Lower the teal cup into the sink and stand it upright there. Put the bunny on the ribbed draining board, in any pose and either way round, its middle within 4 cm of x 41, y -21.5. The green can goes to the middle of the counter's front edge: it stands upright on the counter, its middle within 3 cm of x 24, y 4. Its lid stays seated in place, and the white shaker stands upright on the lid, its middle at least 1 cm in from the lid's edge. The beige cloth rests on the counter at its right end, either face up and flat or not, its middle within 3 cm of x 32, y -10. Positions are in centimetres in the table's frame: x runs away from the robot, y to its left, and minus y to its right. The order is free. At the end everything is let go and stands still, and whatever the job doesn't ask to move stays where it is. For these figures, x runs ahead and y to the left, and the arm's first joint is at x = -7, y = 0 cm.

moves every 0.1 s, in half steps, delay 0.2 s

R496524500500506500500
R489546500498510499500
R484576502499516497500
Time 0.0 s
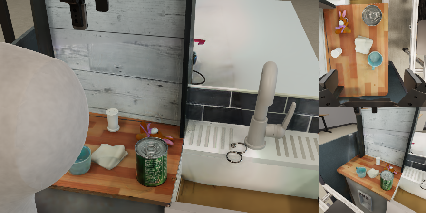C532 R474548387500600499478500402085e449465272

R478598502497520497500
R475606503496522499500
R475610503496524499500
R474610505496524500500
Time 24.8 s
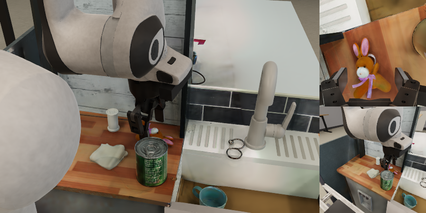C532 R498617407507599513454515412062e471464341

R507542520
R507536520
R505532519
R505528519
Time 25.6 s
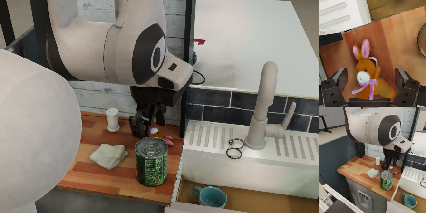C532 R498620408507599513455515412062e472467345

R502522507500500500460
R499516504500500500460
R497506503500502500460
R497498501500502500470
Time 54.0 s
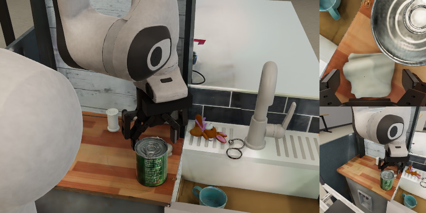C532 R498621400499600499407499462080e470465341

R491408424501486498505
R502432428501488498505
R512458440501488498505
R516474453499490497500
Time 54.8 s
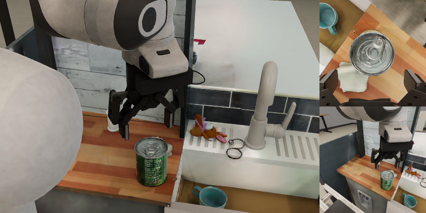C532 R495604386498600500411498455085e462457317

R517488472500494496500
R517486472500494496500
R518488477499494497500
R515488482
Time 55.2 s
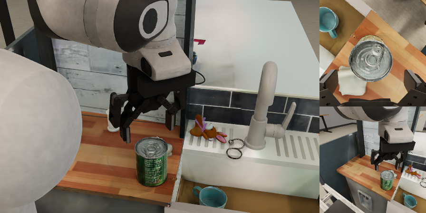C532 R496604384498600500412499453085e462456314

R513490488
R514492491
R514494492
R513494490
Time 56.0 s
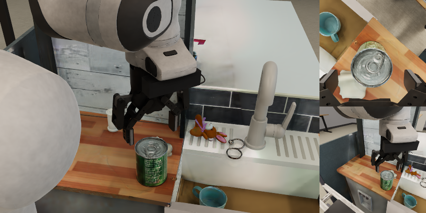C532 R498602381499600500413499451085e461456312

hold
R497502501
R497502501
hold
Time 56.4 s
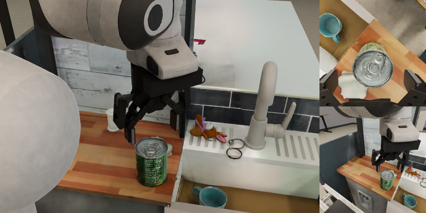C532 R498602381499600500413499451085e461456311

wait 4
R499522502
R499540504
R498542506
R499552508501502498500
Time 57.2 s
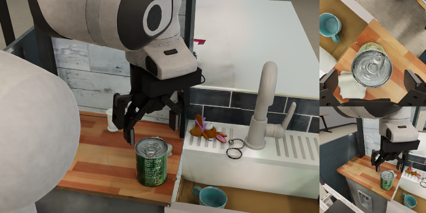C532 R498602381499600500413499451085e461456312

R500556511
R500556511
R500554511
R500546511
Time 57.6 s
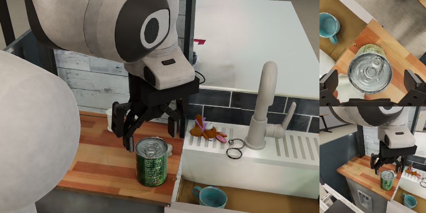C532 R498607380500600500413500450085e463457316

R501542513
R501538513
R501538515
R501538515
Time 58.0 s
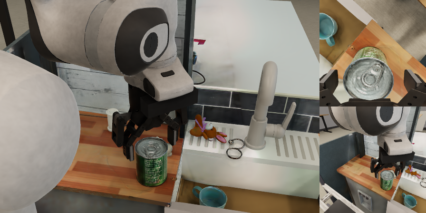C532 R497611380501600500413500450085e465457321

R501534515
R502528516
R502522516
R504520517
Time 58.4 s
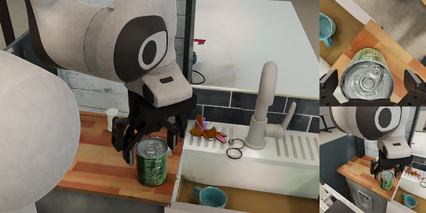C532 R497613379500600500413500451085e466458324

R504518519
R504518519
R503518514499502502460
R503516510497500501460
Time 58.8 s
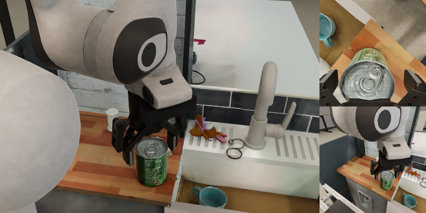C532 R497614380500600500413501451085e466458325

R502512505497500501460
R502506501498500499460
R501498496500500500460
R500498496500500500460
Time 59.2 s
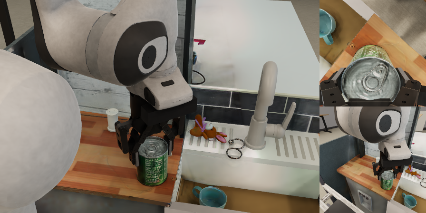C532 R498616382500600500413500451062e467459328

R500498496500500500460
R500498496
R500498496
R500498496
R500498496
R500498496
R500498496
R500498496
R500498496
R500498496
R500498496
R500498496
R500498496
R493478497
R485458499
R460444504
R435430507
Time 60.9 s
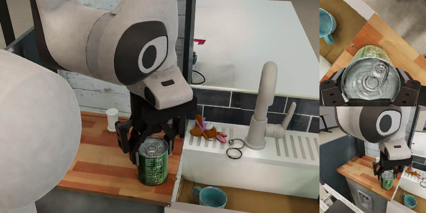C532 R497616382500600500413500451062e466459328

R428424509
R416430506
R410442500
R409454492
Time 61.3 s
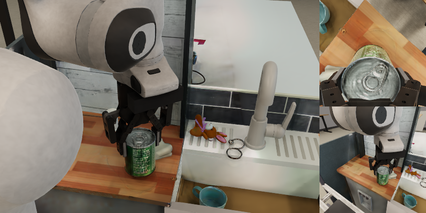C532 R488611387499600499413499450062e463458324

R406470489
R408480488
R416486489501506498490
R445484487501506498490
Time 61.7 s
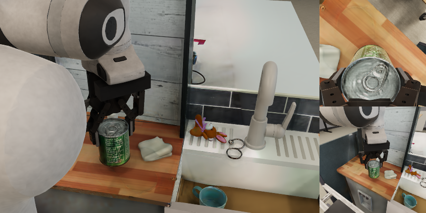C532 R474609389499600499414499449062e459457321

R459494489503506497490
R472500489503508497490
R474506490503508497490
R478506489503506499490
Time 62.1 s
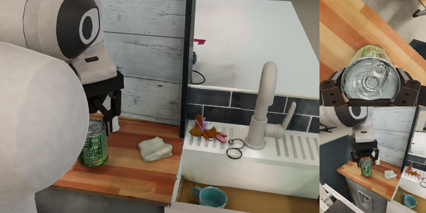C532 R466609389499600499414499449062e457457321

R485512490503506499490
R493512491503506499490
R497512492501506498490
R497508490501506498490
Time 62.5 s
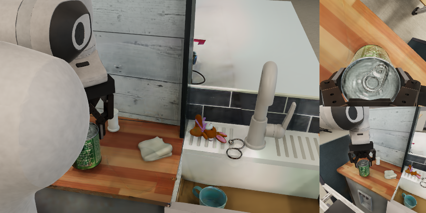C532 R462612389499600499414499449062e457457324

R498508493501506498490
R501508496503506497490
R503506497503506497490
R503504497
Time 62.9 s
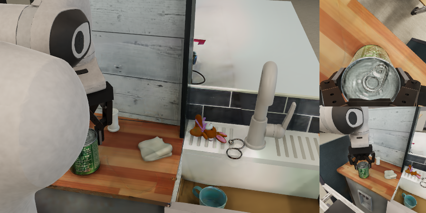C532 R462615388499600499414498450062e457458327

R504500495
R505500493
R503500493
R503500493
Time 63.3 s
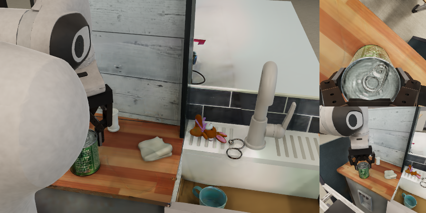C532 R461616389499600500413499451062e457459329

R503500493
R505498493
R505498491
R505498491
R505498491
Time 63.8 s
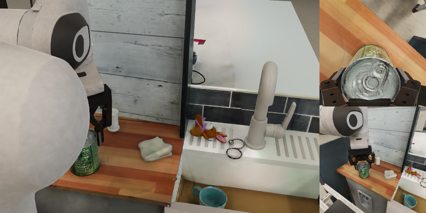C532 R461616389500600500413500451062e458459329

R505498491
R505498491
R505498491500500500523
R505498491500500500523
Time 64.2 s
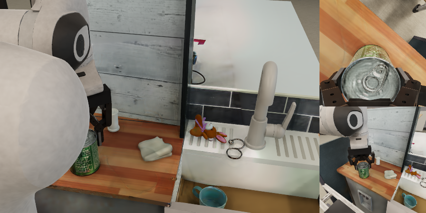C532 R461616389500600500413500451062e458459329

R505498491500500500523
R505498491500500500518
R504498495
R503496499
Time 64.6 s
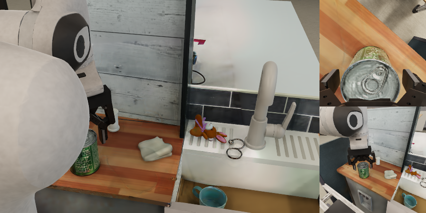C532 R462616388500600500412500452085e458459329

R501494503
R501494503
R501494503
R501494503
R501494503
R501494503
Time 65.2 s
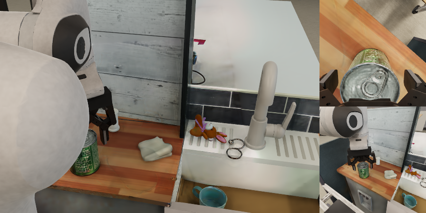C532 R462616388500600500412500452085e458459329

R501494503
R501494503
R499496502
R500496500
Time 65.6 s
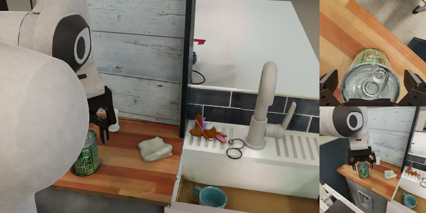C532 R462616388500600500413500451085e458459329

hold
hold
R500502496
R500502496
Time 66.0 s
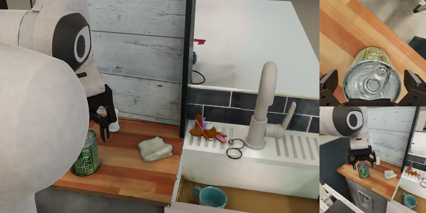C532 R462615388500600501413500451085e458458328

R500502496
R500502496
R500502496
hold
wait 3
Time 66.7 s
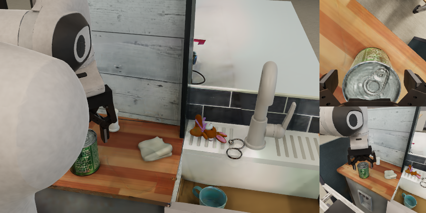C532 R462615388500600500413500451085e457458327

R499476502502502501500
R500452506
R506428539507508503500
R513410572513512505500
R521428594517514506485
R529454603517514506485
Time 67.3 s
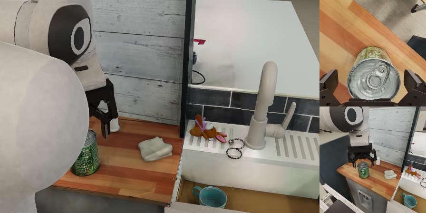C532 R463611389499600501411499454085e457457323

R536484602515514506485
R528504573509510505500
R526520570507508505490
R526528570507508505491
